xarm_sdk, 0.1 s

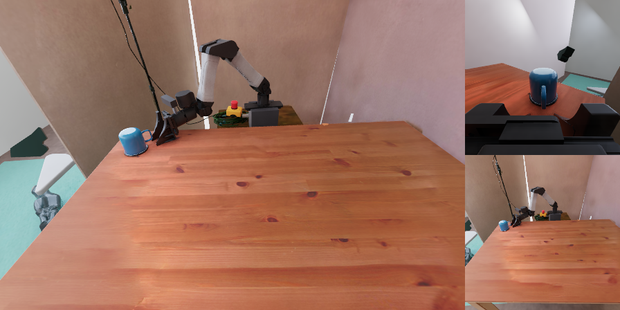R 305 -485 8, 61 -79 -11, -79 -61 -2, 51. Camera 994 -177 419, -80 0 -59, 4 100 -6
arm.set_servo_cartesian([305.4, -484.9, 7.9, -171.5, -83.5, -61.0])
arm.set_gripper_position(583)

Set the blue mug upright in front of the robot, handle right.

arm.set_servo_cartesian([298.6, -479.1, 48.3, -173.9, -89.1, -58.6])
arm.set_gripper_position(578)
